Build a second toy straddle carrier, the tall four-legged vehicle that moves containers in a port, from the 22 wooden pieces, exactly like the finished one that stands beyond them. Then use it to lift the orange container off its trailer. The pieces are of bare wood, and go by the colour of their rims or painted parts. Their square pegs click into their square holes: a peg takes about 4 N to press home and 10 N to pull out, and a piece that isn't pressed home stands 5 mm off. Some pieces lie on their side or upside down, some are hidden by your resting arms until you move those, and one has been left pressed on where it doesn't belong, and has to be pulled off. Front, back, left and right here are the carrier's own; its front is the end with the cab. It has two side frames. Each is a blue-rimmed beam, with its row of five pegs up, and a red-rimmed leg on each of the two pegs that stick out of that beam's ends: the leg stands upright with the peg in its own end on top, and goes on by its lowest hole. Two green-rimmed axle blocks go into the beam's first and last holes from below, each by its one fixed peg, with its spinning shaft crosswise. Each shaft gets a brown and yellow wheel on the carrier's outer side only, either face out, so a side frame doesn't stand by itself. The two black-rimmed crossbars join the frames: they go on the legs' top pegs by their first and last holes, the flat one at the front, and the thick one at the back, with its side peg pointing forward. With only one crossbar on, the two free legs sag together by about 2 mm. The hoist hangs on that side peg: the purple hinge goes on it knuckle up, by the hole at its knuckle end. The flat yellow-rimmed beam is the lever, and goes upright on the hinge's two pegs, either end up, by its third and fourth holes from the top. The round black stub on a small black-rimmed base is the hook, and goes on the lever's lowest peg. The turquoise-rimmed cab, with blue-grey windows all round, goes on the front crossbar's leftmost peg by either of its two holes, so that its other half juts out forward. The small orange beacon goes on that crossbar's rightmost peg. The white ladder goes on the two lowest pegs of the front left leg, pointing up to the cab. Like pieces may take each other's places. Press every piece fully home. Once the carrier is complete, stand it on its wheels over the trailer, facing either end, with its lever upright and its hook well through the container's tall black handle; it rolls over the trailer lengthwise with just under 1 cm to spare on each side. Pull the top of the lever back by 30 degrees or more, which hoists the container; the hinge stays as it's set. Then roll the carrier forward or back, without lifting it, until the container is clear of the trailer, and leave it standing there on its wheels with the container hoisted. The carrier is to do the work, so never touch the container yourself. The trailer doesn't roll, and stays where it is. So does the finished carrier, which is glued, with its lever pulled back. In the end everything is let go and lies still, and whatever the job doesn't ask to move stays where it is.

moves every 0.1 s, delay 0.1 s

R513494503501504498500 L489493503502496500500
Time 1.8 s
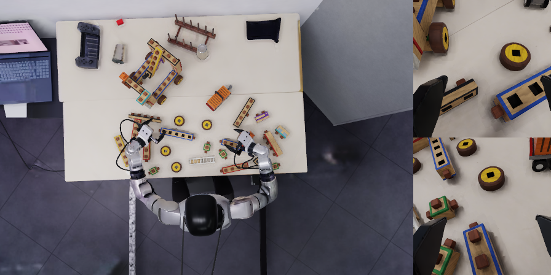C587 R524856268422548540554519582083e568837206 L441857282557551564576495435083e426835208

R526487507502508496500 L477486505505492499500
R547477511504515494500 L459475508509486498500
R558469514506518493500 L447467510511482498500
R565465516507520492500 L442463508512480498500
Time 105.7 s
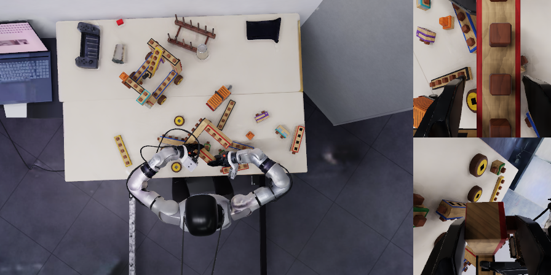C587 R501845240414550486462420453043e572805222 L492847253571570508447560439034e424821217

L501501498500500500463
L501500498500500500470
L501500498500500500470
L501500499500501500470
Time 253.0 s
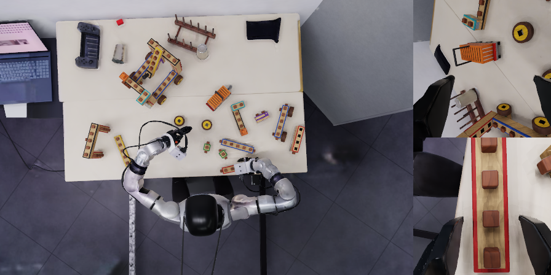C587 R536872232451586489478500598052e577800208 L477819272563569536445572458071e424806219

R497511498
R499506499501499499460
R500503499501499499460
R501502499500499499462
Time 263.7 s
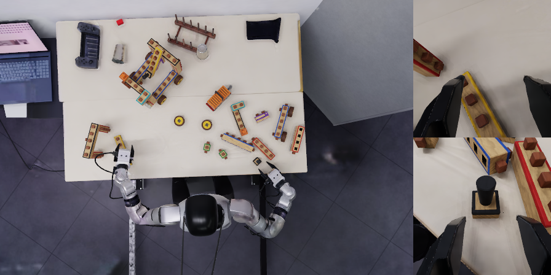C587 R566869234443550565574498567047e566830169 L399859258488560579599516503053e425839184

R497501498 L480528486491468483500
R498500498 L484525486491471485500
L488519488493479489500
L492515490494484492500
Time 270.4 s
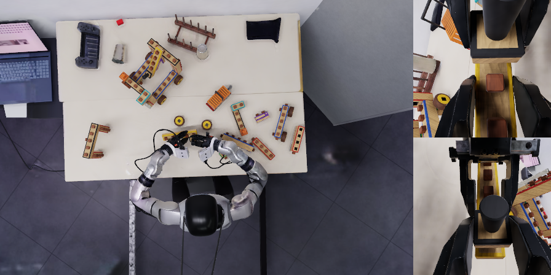C587 R480841265410537522486427567031e556836225 L476848272565547560511572431031e424834203

R499497500 L497495503
L498496502
L499499501
L499499501
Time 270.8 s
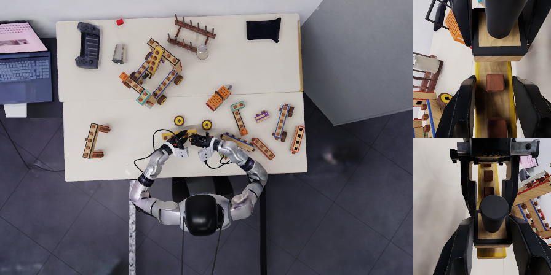C587 R480840265410537522487427567031e555836225 L475847273565546560512572432031e424834203

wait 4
R501502502
R502503504
R502504505
R502503504
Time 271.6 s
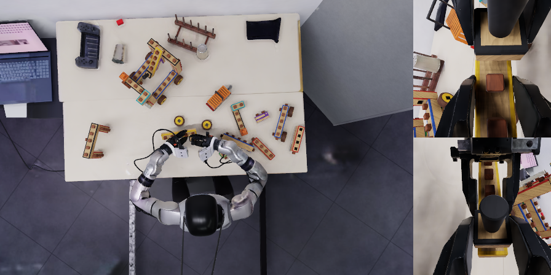C587 R480841266410537522487426566031e555836225 L475847273565546561512573432031e423834203

R501502502
R501501501
hold
hold
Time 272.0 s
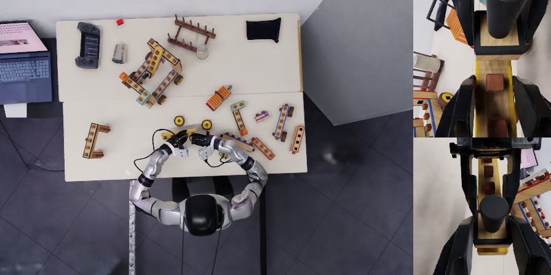C587 R481841267410537523487426566031e555836225 L475847273565546561512573432031e423834203

hold
hold
R500500501
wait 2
R500501501
R499502501
R499502502
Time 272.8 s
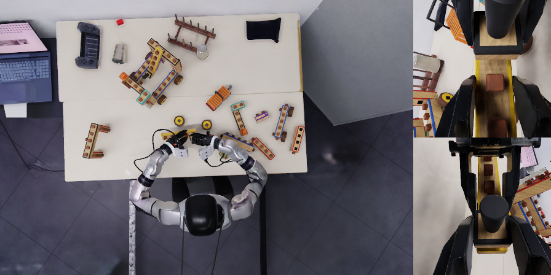C587 R481841267410537523487427567031e555836225 L475847273565546561512573432031e423834203

R499502501
R499502501
R499502501
R499502501
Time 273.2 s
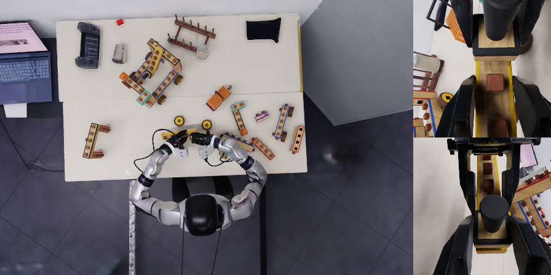C587 R481842268410537523487427567031e555836225 L475847273565546561512573432031e423834203

R499503501
R499503502
R499503502
R499502501
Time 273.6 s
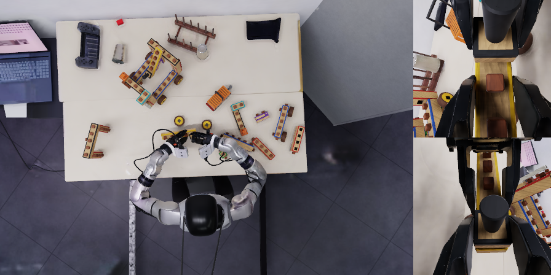C587 R480842269410536522487427567031e554836226 L475847273565546561512573432031e423834203

R499502500
hold
hold
hold
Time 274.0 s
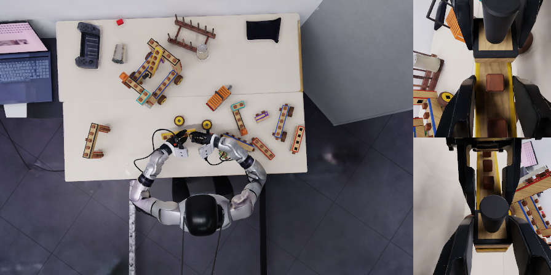C587 R480842269410536522487426567031e554836226 L475847273564547561512573432031e423834203

hold
R502504503500501499490 L503497498
R503508506499502498490 L505495497501502499490
R504509507499502497490 L507493497502502498490
R506511508498503497490 L508492496503503498490
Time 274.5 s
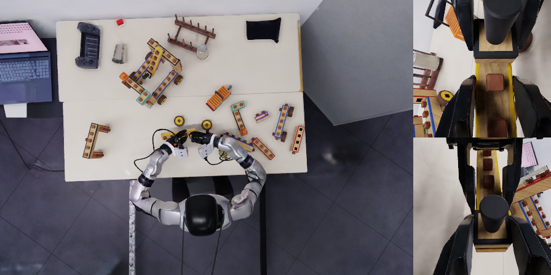C587 R480843269410537522486426566031e554836226 L475847273564547561512572432031e423834203

R505509506498503497490 L508492496503503498490
R505508505498503498490 L507493497502503498490
R505507505498503498490 L507493497502503498490
R505507504499503498490 L508493497502504498490
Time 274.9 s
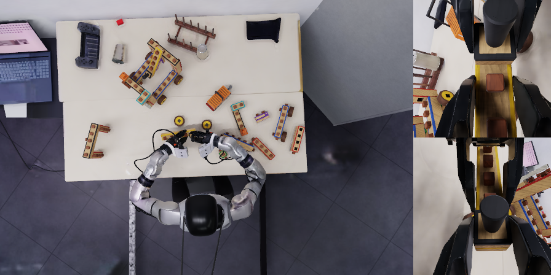C587 R480843270410537522486426566031e554836226 L475847273564547561512572432031e423834203

R503504501499502499490 L505496498501503499490
R501501499500501500490 L503499499501501499490
R501498497 L502500500
R500495494500500500490 L501501501500500500490
R500495495 L501500501
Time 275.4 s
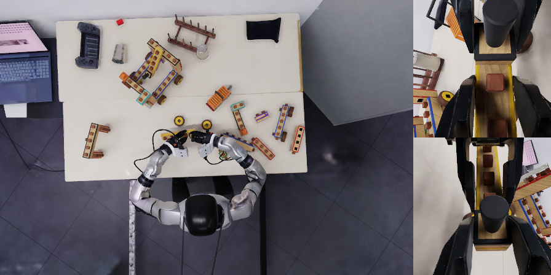C587 R480843269410537524487426566031e554836226 L475847273564546561511573433031e423834203

R500496496 L500501501
R500498496 L500502500
R499498496
R499498496 L499502501
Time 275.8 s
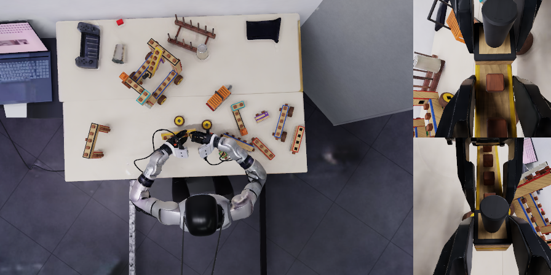C587 R480843269411537524487426566031e554836226 L475846273564546561511573433031e423834203

R499498496 L499502501
R499498496 L499502501
R499498497 L499502501
R499498497 L499502501
R499498498 L499501501
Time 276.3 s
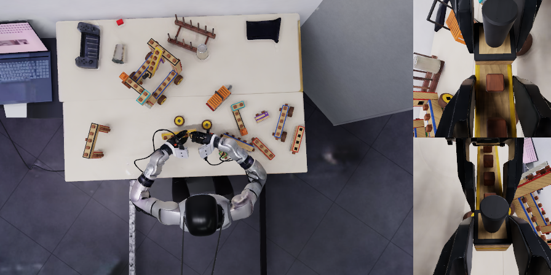C587 R481843269411538524487426566031e555836226 L475847272565546561511573432031e424834203

R498498498 L498501501
R498498498 L498501501
R498498498
R499498498
R499498498
R498499499
R498499499
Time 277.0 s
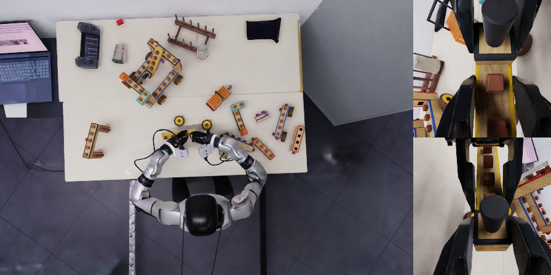C587 R481843269411538524487427567031e555836226 L476847272565546561511573432031e424834203

hold
R499499499500499500522
R499499499500499500522
R500500500500500500518
R506506509499505498500 L503499497
R505505508499504498500 L503499497
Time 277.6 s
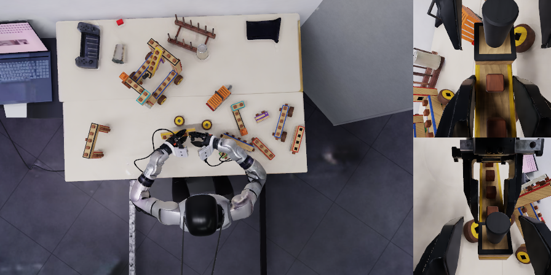C587 R479841267409536520486426565052e554836226 L474847273563546562513573432031e424834203

R504504506500503498500 L502499498
R503503503 L502499498
R509498500
R515495497
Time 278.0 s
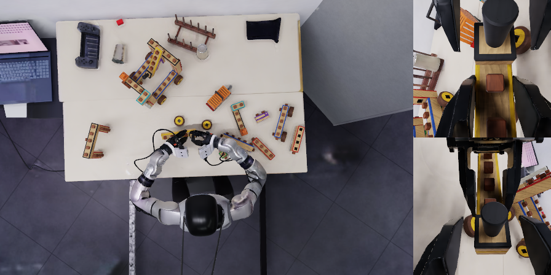C587 R481843268410537523486426566052e556835225 L475847273564546561512573432031e424834203

R527489494500501501512
R534485491499502503512
R549491497497512507506
R559497504495521511500
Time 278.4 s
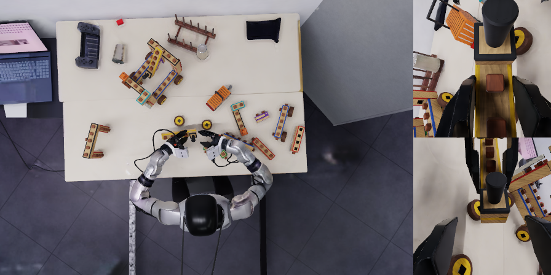C587 R494842267412538528491428569063e563834217 L475847273564546561512573432031e424834203

R566499510495527514500
R568497513496529514500
R566498515496531514500
R565499517496533514500
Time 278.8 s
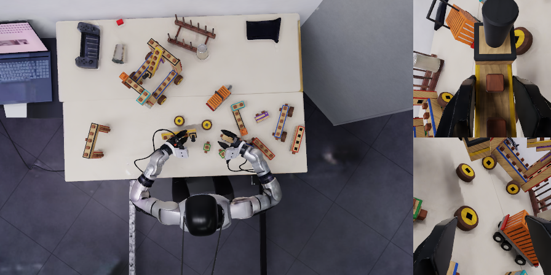C587 R521845271425528559532437571063e571834200 L475847273564546561512573432031e424834203

R562502517495534514500
R559506516493536515500
R555508515492537515500
R551510514492538515500
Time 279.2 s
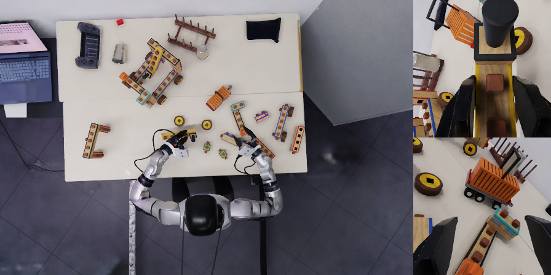C587 R541848276453524585570452553063e570836192 L475847273564546561512573432031e424834203

R546511513492538515500
R542513511491538515500
R537514510490538514500
R534514510490537514500
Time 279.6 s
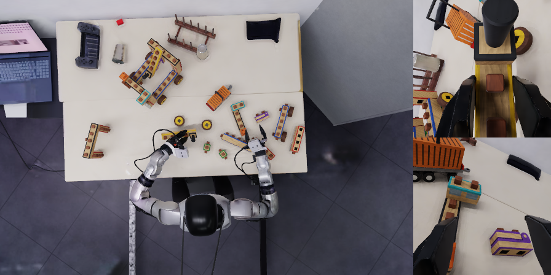C587 R554851281487526596592468521063e566840192 L475847273564546561512573432031e423834203

R529516508489537514500
R526518506488537514500
R520519505488537514500
R517519505488537514500
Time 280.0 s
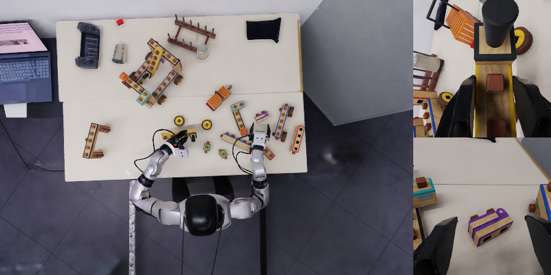C587 R563856286529539588596489473063e554847204 L475847273564546561512573432031e423834203

R510521504488537514500
R505520504488537513500
R495520503488537513500
R489519504488537513500
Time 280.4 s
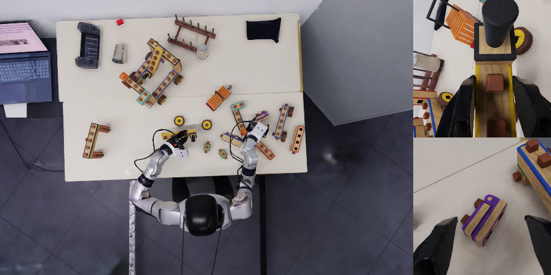C587 R562861289553557562575501434063e538846219 L475847273564546561512573432031e423834203

R485516503490534511500
R484514503491531509500
R486510502493523506500
R489507502495516504500
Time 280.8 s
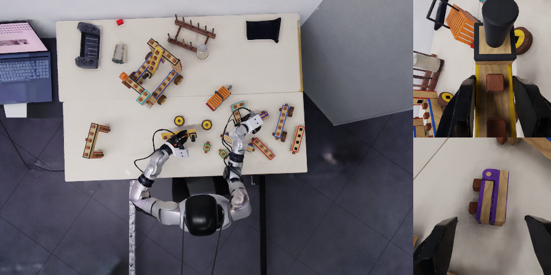C587 R557867290562571534547501412063e528840229 L475847273564546561512573432031e423834203

R494502501498508501500
R495498502
R496494504501499497500
R496493505502498497500
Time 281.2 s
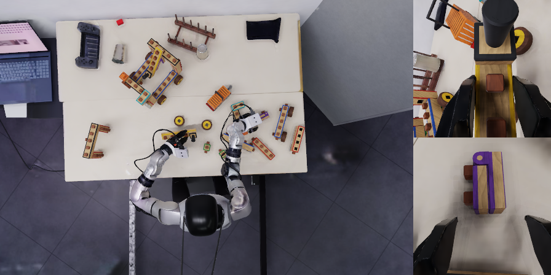C587 R557869289562573528541499409063e526838231 L475847273564546561512573432031e423834203

R496493506502497497500
R496492506503497497500
R497493505502498498500
R498495503
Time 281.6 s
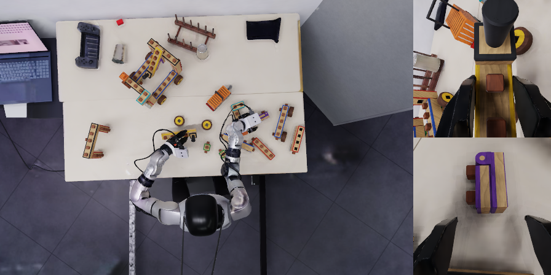C587 R556867290563571530543500410063e526838231 L475847273564546561512573432031e423834203

R499498502
hold
hold
hold
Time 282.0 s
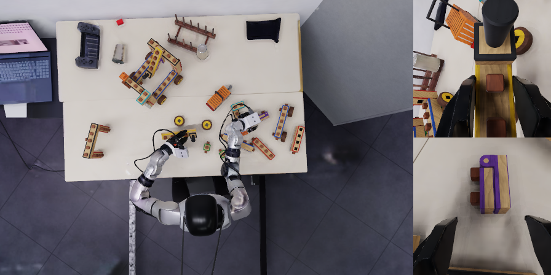C587 R556867290563571530543500410063e526837231 L475847273564546561512573432031e423834203

hold
R503502501
R505504503
R509510505
R513514507
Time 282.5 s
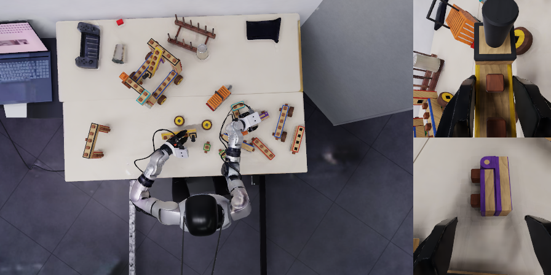C587 R558868291564571531544500410063e527837232 L475847273564546561512573432031e423834203

R514517506
R513516505
R510513503
R508510502
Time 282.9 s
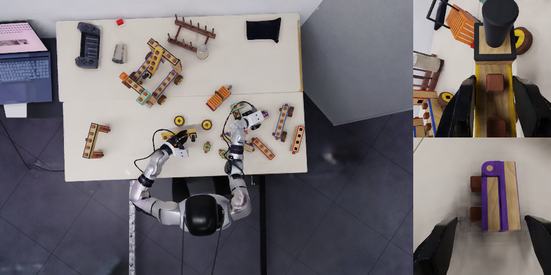C587 R562873293564571530544499410063e530835234 L475847273564546561512573432031e423834203

R504506501500500500460
R502503500500500500460
R502500500500500500460
R502500500500501500460
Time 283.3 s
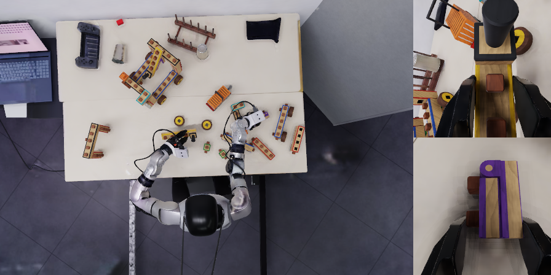C587 R562874293564571530544499410043e531834234 L475847273564546561512573432031e423834203

R502500500500501500460
R502500500500501500460
hold
hold
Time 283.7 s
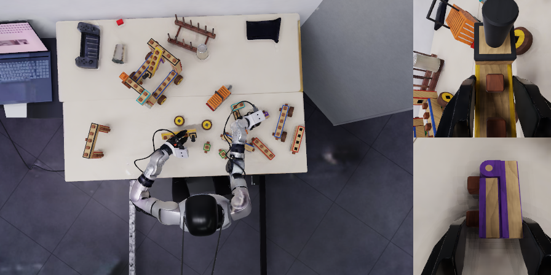C587 R563874293564571530543499410043e531834235 L475847273564546561512573432031e423834203

hold
hold
R500493500
R500486500
R496471499
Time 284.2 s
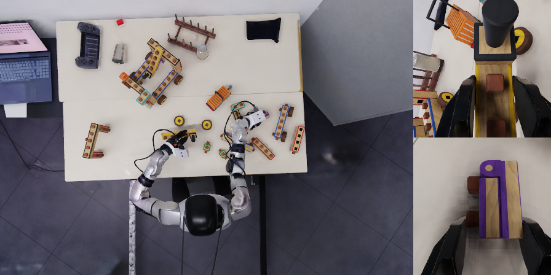C587 R563871294565570530543499410043e530834235 L475847273564546561512573432031e423834203

R490463497
R483451494
R479442491501499499490
R496448483500500493490
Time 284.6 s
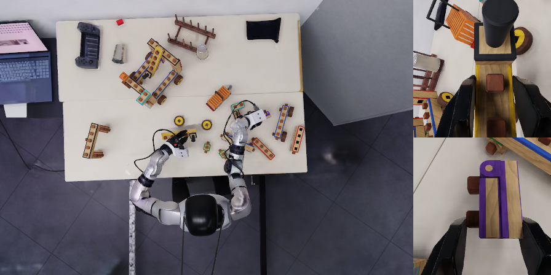C587 R559856292565570530542499409043e529834235 L475847273564546561512573432031e423834203

R516457475499502488490
R539468468497504482490e502509494
R551474465497505478490e510513491
R560479460496507476490
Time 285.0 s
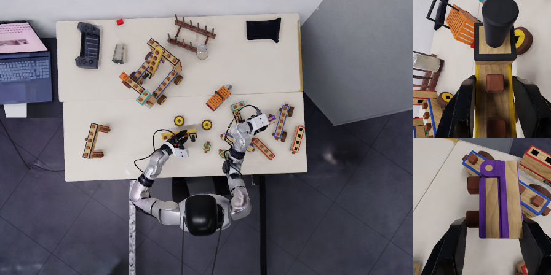C587 R573842280581554524535488407043e531836232 L475847273564546561512573432031e423834203

R561480461496506476490
R557475465497504476490
R554475466496503476490
R549471467495502475490e536511475
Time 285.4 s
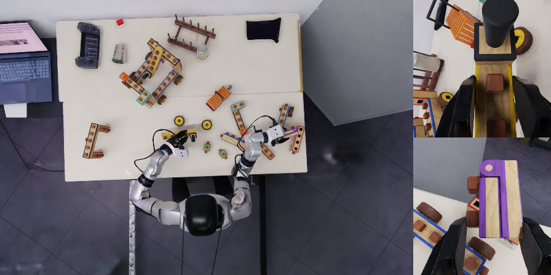C587 R595834267595528516523475406043e543841225 L475847273564546561512573432031e423834203

R546468467493501474490e537507471
R542461466491500472490
R540456465489499470490
R532450468486497469490
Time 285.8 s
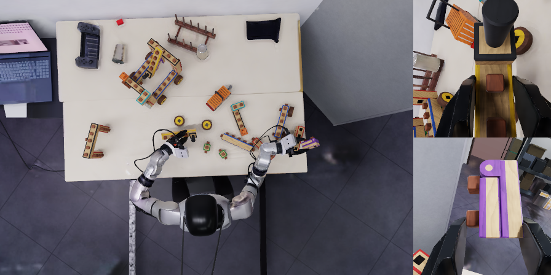C587 R610822256599499514513460409043e557841214 L475847273564546561512573432031e423834203

R528445469485497468490
R521445473483496468490
R517448474482495468490
R510452478482494468490
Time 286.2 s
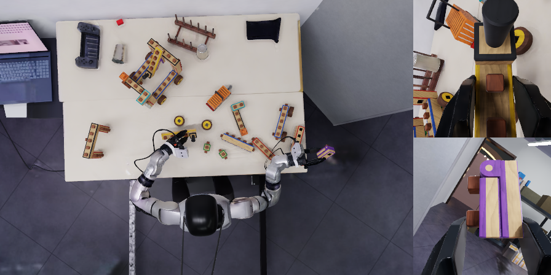C587 R619803246588462528496435425043e571832194 L475847273564546561512573432031e423834203

R505454482482493469490
R497458489481492469490
R492461493479492469490
R485469497477492469490
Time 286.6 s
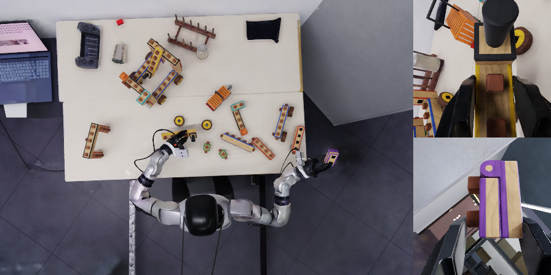C587 R618793244569446549480421441043e575822179 L475847273564546561512573432031e423834203

R480473500476492469490
R477482502475491470490
R476488502474491470490
R475499501473491471490
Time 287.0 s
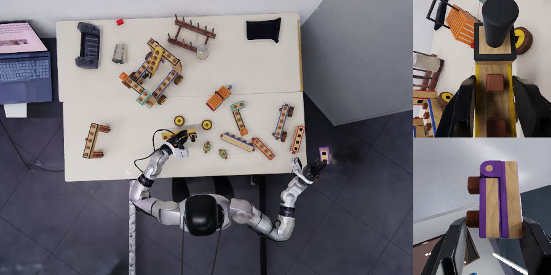C587 R608790246538450578456416468043e573808169 L475847273564546561512573432031e423834203

R474506501472492471490
R474517500472492472490
R474524500471492472490
R474531498471492472490
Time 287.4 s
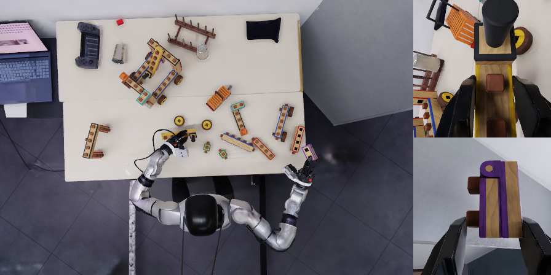C587 R597800248515475596434426491043e571799164 L475847273564546561512573432031e423834203

R475534497471492472490
R475538493471491472490
R478541489470491472490
R481544485470490472490
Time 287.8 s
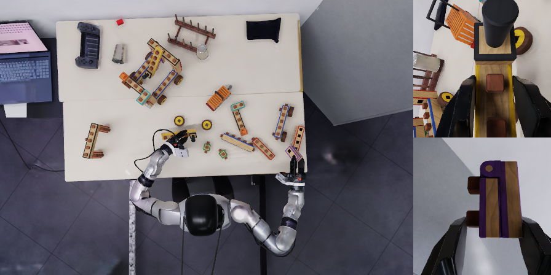C587 R587817245499511599415448505043e568791164 L475847273564546561512573432031e423834203

R484546481470490472490
R486548476470489472490
R487551472470489472490
R489553470470488472490
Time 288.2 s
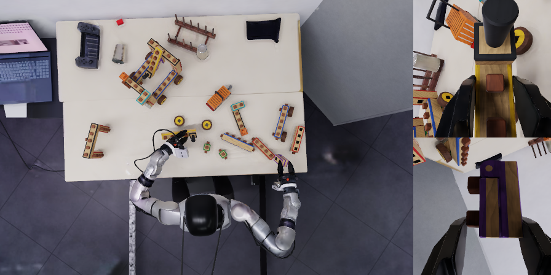C587 R580834239493544590403474505043e567786166 L475847273564546561512573432031e423834203

R490554469470488473490
R493556481478491479490
R495559493485495485490
R501548498493499491490
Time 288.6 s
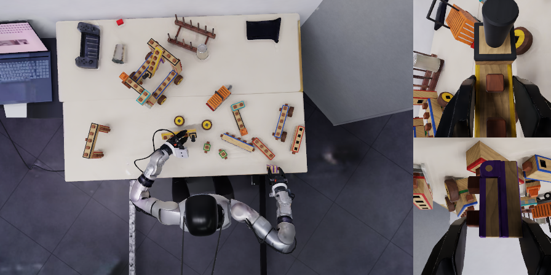C587 R572854235492567574400497492043e570786171 L475847273564546561512573432031e423834203

R510538492495503494490
R514524489497505496490
R512517490497504497490e505503514
R511509491498503497490e503497513
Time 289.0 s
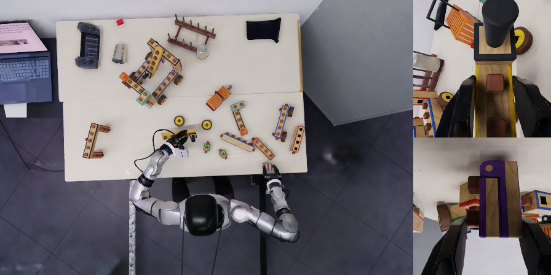C587 R573865234496570571400501493043e575793177 L475847273564546561512573432031e423834203

R511505494499503498490
R511502495499504498490
R511501495499504498490
R511501495498504498490
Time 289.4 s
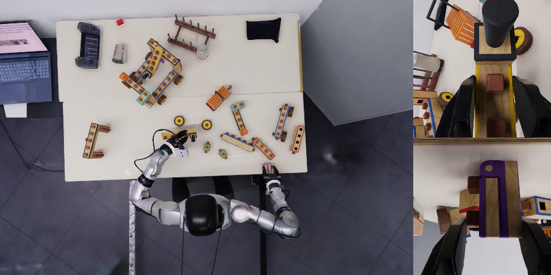C587 R572865234495569572400500492043e576793179 L475847273564546561512573432031e423834203

R511501495498504498490
R511501495498503498490
R509501496499502498490
R506501497
